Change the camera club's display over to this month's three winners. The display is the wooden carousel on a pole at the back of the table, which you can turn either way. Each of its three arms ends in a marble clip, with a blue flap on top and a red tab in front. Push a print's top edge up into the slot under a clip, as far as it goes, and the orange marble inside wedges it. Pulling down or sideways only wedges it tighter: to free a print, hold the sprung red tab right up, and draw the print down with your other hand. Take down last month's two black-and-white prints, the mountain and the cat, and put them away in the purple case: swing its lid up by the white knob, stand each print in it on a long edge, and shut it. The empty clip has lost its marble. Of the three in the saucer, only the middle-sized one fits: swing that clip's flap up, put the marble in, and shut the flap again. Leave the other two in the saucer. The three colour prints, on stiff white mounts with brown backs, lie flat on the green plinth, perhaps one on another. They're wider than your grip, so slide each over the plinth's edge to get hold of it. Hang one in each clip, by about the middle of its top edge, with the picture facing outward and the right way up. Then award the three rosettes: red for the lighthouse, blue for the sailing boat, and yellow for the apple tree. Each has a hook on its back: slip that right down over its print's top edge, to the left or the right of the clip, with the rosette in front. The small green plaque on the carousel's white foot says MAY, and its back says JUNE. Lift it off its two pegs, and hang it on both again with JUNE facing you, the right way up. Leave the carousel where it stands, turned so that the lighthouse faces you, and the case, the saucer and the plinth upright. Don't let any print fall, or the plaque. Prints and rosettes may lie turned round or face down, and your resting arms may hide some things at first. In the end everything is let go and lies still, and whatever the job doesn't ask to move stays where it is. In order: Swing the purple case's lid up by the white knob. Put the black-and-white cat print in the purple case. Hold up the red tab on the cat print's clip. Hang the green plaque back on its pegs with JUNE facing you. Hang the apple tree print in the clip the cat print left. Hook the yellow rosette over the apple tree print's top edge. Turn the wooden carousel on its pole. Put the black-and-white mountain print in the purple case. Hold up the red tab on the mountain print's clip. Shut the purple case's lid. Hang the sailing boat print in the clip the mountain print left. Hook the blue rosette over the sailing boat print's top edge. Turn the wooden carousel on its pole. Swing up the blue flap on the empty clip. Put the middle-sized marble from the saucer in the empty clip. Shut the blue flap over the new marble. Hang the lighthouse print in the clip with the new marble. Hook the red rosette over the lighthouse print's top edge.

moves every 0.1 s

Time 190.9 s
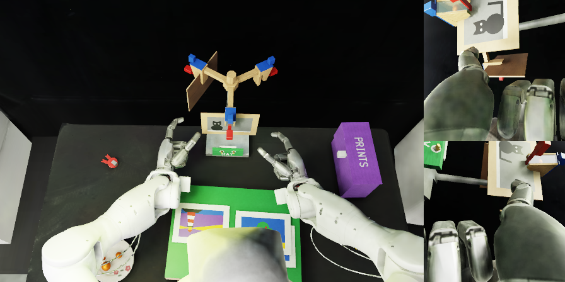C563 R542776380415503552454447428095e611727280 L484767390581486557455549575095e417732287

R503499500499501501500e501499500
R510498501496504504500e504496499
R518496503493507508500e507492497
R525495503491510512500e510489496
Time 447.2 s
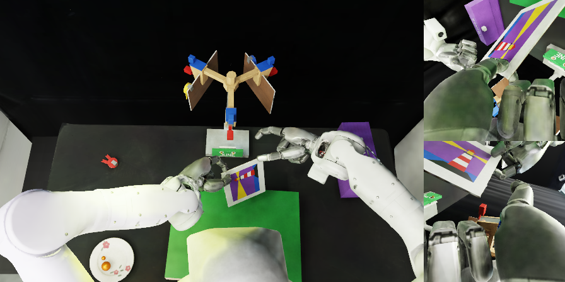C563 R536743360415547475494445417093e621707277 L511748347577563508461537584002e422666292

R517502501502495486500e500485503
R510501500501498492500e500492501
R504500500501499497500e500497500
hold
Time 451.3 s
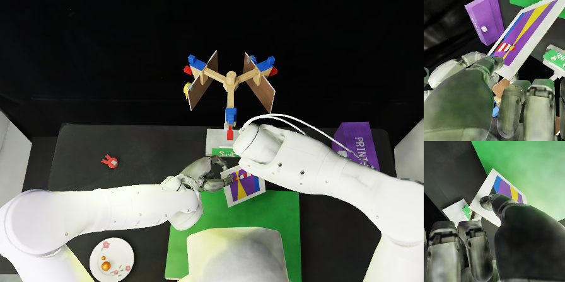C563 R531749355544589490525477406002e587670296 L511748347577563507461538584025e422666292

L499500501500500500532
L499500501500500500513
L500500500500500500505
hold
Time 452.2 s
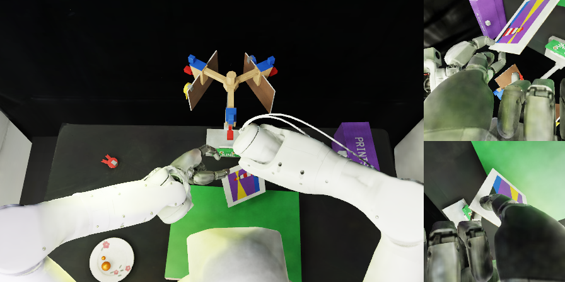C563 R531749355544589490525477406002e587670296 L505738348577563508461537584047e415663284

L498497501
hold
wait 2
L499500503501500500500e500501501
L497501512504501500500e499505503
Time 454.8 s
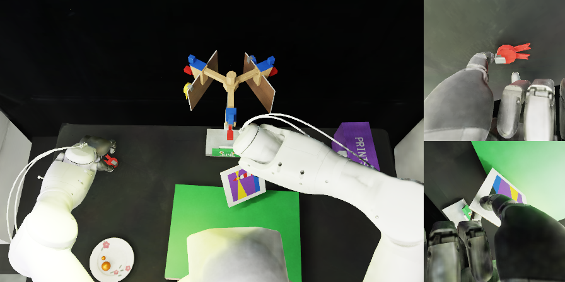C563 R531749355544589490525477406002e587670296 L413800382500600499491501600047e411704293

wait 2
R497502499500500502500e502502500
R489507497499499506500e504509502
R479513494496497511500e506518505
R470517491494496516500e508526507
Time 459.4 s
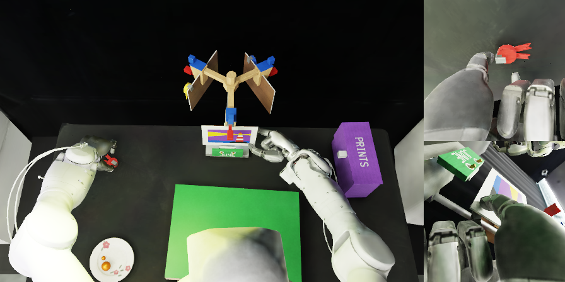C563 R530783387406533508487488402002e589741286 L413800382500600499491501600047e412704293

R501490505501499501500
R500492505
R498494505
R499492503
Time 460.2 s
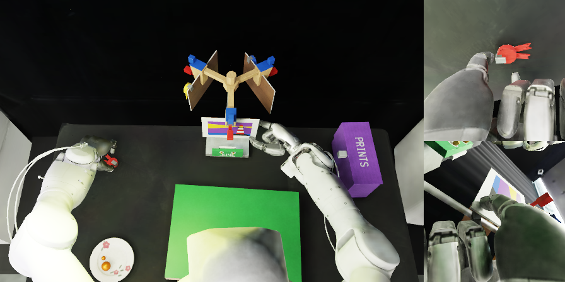C563 R530774389406531510488493401002e591739287 L413800382500600499491501600047e412704293

R500492500500500501500
R500488500
R501491500499500501500
R500493500497500501500
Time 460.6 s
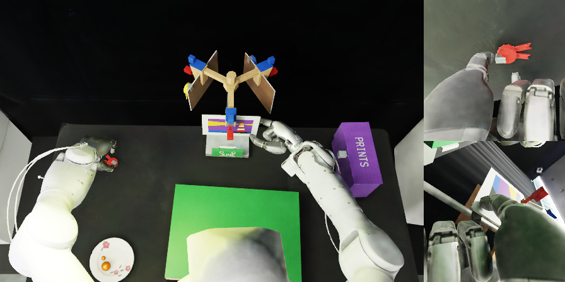C563 R530770389405530509488491401002e593738286 L413800382500600499491501600047e412704293

R500493500496500501500
R501494501
R500496501498500500500
R500497501
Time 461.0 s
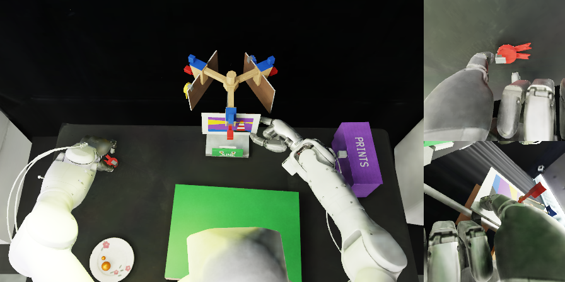C563 R530769389405530508488487402002e594738286 L413800382500600499491501600047e412704293

hold
hold
hold
R500499500500500500540
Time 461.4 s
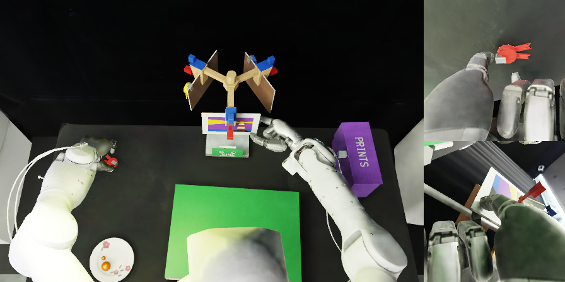C563 R530768390405530508488487402008e594737286 L413800382500600499491501600047e412704293

R500499500500500500540
R500500500500500500531
R500501500500500500511
R500501499500500500505
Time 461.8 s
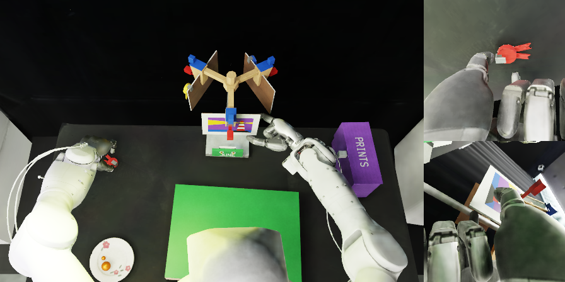C563 R530768390405529508488487402044e595737286 L413800382500600499491501600047e412704293

hold
hold
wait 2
R516496496e511500493
R546487486e532499478
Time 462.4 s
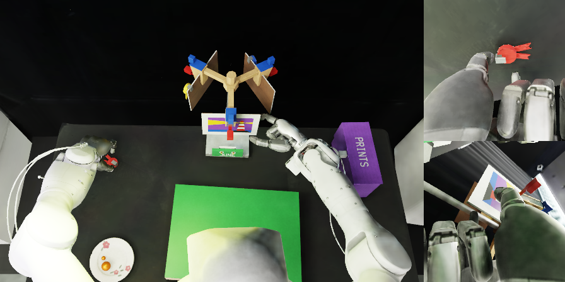C563 R536766388405529508488487402045e597737284 L413800382500600499491501600047e412704293

R553485483e535498475
R527493491e517498487
R504499498
hold
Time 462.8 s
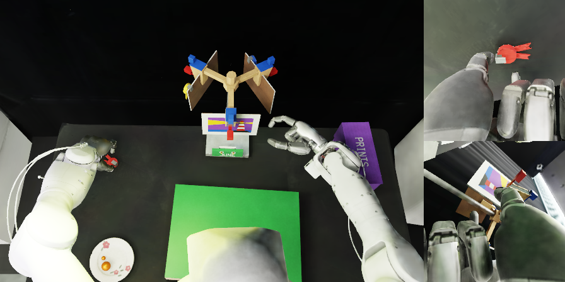C563 R546763385405530508488487402045e605737279 L413800382500600499491501600047e412705293

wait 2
L500506500
L499511500
L500512499500499499500
L500510500
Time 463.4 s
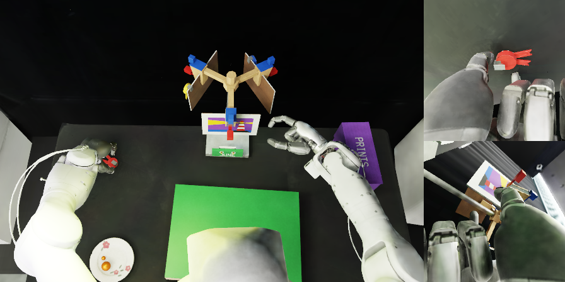C563 R546763385405530508488487402045e605737279 L413804382501600499490501599047e413708294

L500509500
L501508500
L500505500499500500492
L500502500499500500492
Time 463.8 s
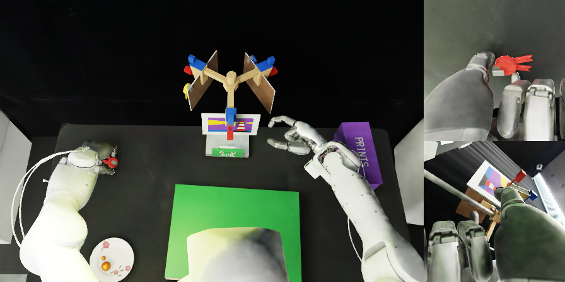C563 R546763385405530508488487402045e605737279 L413807382500600498490502599043e415710295

L501500500500500500489
L501500500500500500493
L499500501500500500485
L499500500500500500487
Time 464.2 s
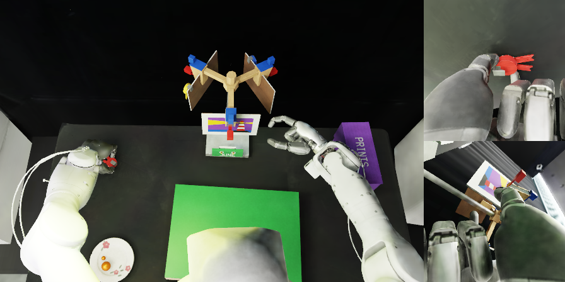C563 R546763385405530508488487402045e605737279 L413807382501600498490502599032e415710295

L501500499500500500489
L500500500500500500489
L499500500500500500489
L501495500
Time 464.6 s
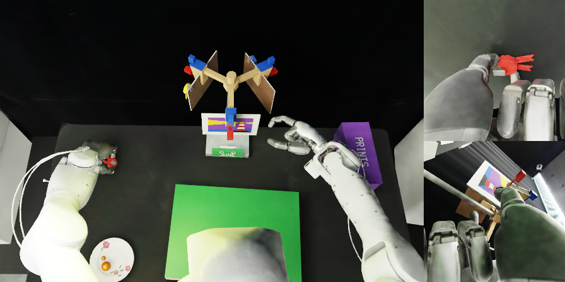C563 R546763385405530508488487402045e605737279 L413807382501600498490502599032e414710295

L500488500
L498486500
L499486500
L499486500
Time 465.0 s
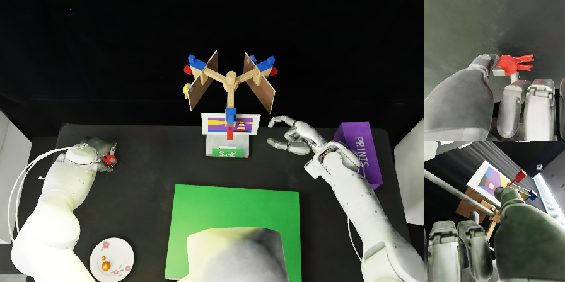C563 R546763385405530508488487402045e605737279 L413801382501600498490502599032e412705294

L498491500
L499497500
hold
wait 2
L511500498498499497490e500499500
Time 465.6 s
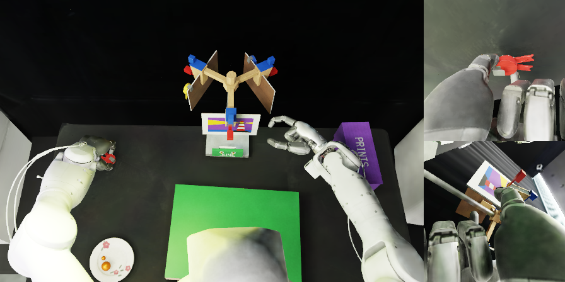C563 R546763385405530508488487402045e605737279 L414800382502600498490503599032e411703293

L545497492493500488490e501496501
L588488483487501477490e502492503
L622472470481505470490e504489504
L639451454476511466490e504488504
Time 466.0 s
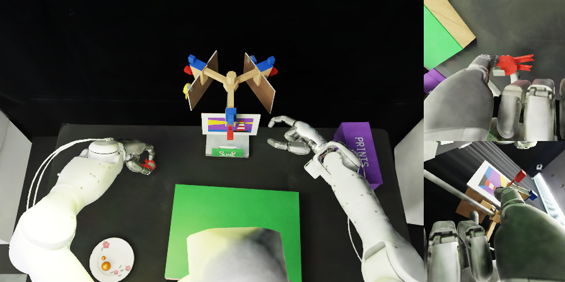C563 R546763385405530508488487402045e605737279 L456791371536589473500529596032e412700294

L640431438474516466490e505487504
L623417427474520469490e504487503
L595416424477522474490e504489503
L563430434483520481490e503491502
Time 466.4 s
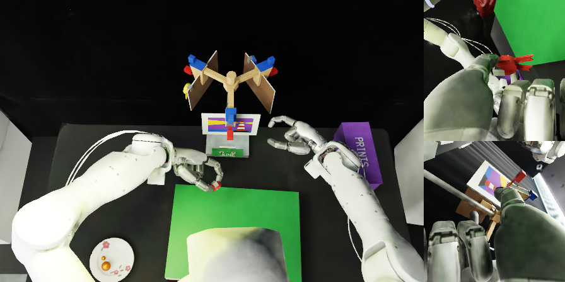C563 R546763385405530508488487402045e605737279 L503757340553551432544552573032e414695295

L533456459490513489490e502494501
L511484485497505496490e501498501
L502497497
hold
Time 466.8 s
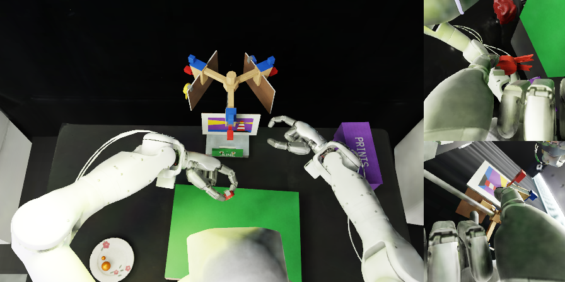C563 R546763385405530508488487402045e605737278 L509750333550543425553553566032e414694296

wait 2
R499500499499501501500e500501499
R496499498496503506500e501505495
R494499496492506512500e500510490
R491499493487508517500e500515485
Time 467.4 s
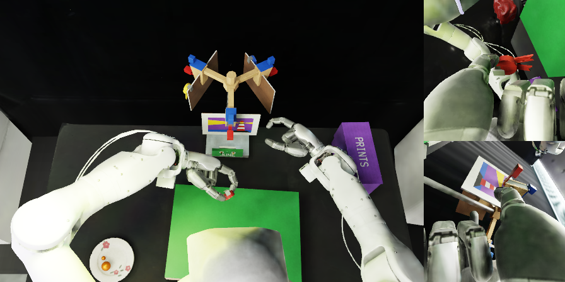C563 R544762383402518512484476404045e605740275 L509750333550543425553553566032e414694296

R490500490483509520500e500518481
R491501486480508522500e500518477
R492502482477507524500e500518475
R493502479476506524500e500517473
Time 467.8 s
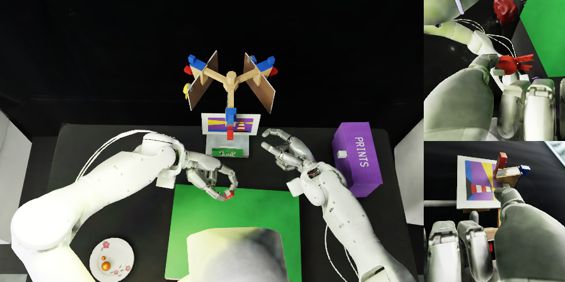C563 R540763377403489523488443419045e605748266 L509750333550543425553553566032e414694296

R492502477476503522500e500515474
R493502477478501520500e500512476
R494500478482500517500e500509479
R495500482486499512500e501506484
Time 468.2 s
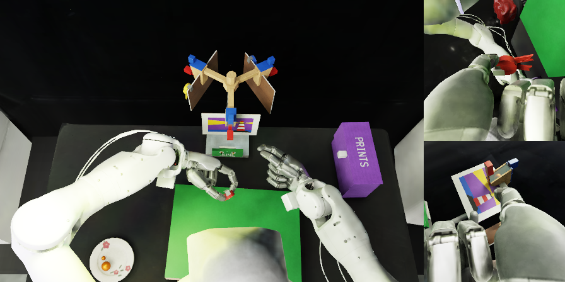C563 R537763367410470530506420440045e605752256 L509750333550543425553553566032e414694296

R497499489491499507500e500503490
R499500496497499503500e500501496
hold
hold
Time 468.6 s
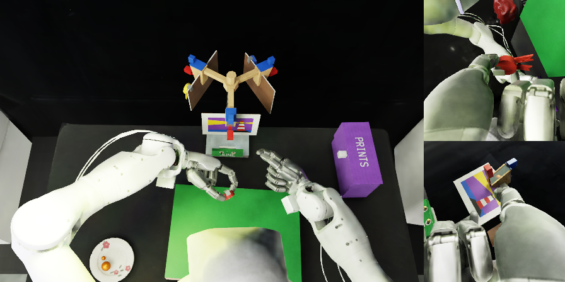C563 R536763366411468531510418444045e605753254 L509750333550543425553553566032e414694296

hold
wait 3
R498500497498501501500e500501497
R493500490494501506500e500503491
R487501480490501513500e498506484
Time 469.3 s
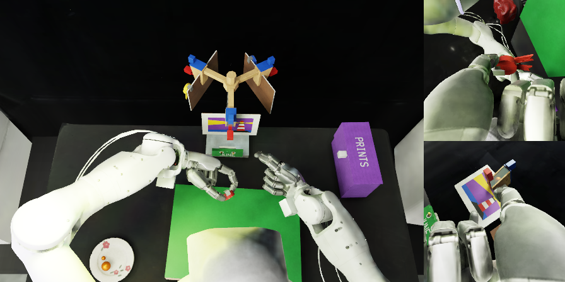C563 R534763362414463534516415449045e605754251 L509750333550543425553553566032e414694296

R482501471485501518500e497509477
R479500465480500521500e496509471
R477498459477499524500e495508467
R477497455475498525500e495507464
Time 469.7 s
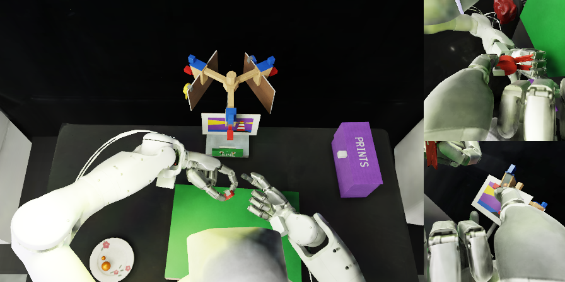C563 R524762346429449548546414477045e603758239 L509750333550543425553553566032e414694296

R478495453474497524500e495504463
R479492454475496523500e495502464
R481489457477495521500e495500468
R484488463480495517500e496498472
